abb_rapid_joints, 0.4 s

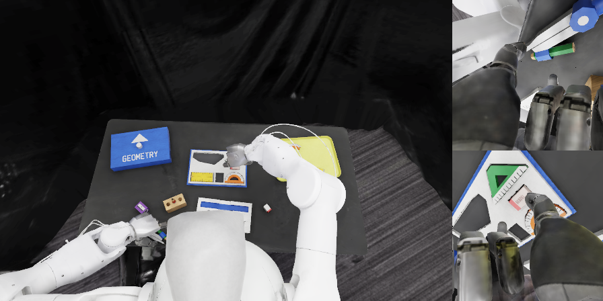R joints 102 -12 -60 59 -116 -39 23, 540 -76 73, 37 0 -93, -6 -100 -3, 48, tips -50 -68 201, -48 -125 200, -22 -77 99, -3 -78 93, 16 -85 82. L joints -8 -93 54 123 -125 -6 6, 237 239 42, -7 -12 -99, 87 -48 0, 54, tips -54 62 200, -55 127 199, -28 75 100, -8 77 94, 9 86 86. Camera 78 -28 1154, 43 -1 -90, -1 -100 0
T_ROB_R: MoveAbsJ [102.0,-11.7,-59.6,58.7,-115.6,-39.4,23.0], vmax, fine, tool0;
T_ROB_R: g_MoveTo 47.7;
T_ROB_R: Set_thumb [-49.8,-68.4,200.8];
T_ROB_R: Set_index [-47.8,-125.2,200.2];
T_ROB_R: Set_middle [-22.3,-77.1,98.7];
T_ROB_R: Set_ring [-2.7,-78.1,93.0];
T_ROB_R: Set_little [15.9,-85.0,82.5];
T_ROB_L: MoveAbsJ [-8.1,-92.8,54.0,123.0,-125.4,-6.3,5.7], vmax, fine, tool0;
T_ROB_L: g_MoveTo 54.4;
T_ROB_L: Set_thumb [-54.0,61.9,199.9];
T_ROB_L: Set_index [-55.2,126.9,199.2];
T_ROB_L: Set_middle [-27.6,74.9,99.9];
T_ROB_L: Set_ring [-7.9,76.9,94.0];
T_ROB_L: Set_little [9.4,85.9,86.2];

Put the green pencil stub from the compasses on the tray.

T_ROB_R: g_MoveTo 50.7;
T_ROB_R: Set_thumb [-49.8,-68.6,200.7];
T_ROB_R: Set_index [-47.7,-125.0,200.2];
T_ROB_R: Set_middle [-22.3,-77.2,98.6];
T_ROB_L: MoveAbsJ [-8.6,-91.2,53.6,121.7,-127.0,-6.7,5.9], vmax, fine, tool0;
T_ROB_L: g_MoveTo 53.0;
T_ROB_L: Set_index [-54.9,126.2,199.1];
T_ROB_L: Set_ring [-7.8,76.8,94.2];
T_ROB_L: Set_little [9.4,86.0,86.1];
